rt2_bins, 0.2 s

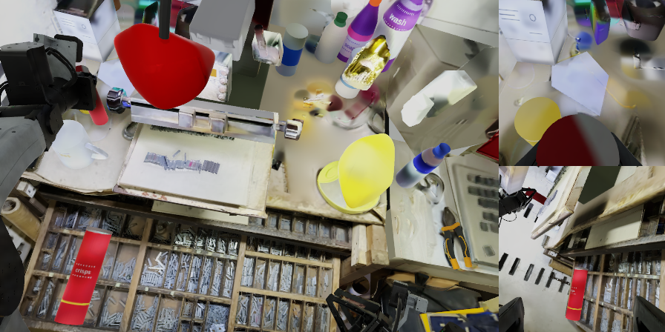R 283 -166 115, 52 83 -19, 39 -43 -82, 73. L 547 450 169, 84 18 -51, 22 -98 2, 35. Camera 143 50 732, 50 2 -87, 26 -96 13

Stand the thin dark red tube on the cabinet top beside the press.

0 128 128 128 128 128 128 64 129 129 123 129 128 127 192
